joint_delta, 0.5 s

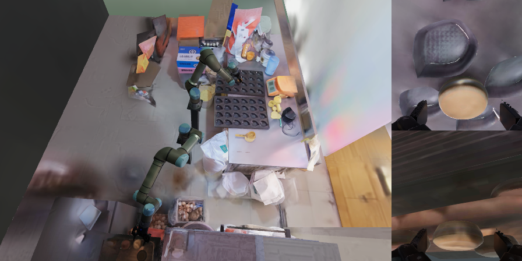R joints -13 -35 52 -157 -88 -1, -87 -1223 207, -13 -75 -64, 98 -17 0, 82. L joints 124 -64 117 -174 -93 4, 462 681 63, 44 25 -86, -50 87 0, 88. Camera 302 -1030 1828, -10 45 -89, 97 23 0

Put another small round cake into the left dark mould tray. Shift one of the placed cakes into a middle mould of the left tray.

R499534438528504497457 L497528490482506497457
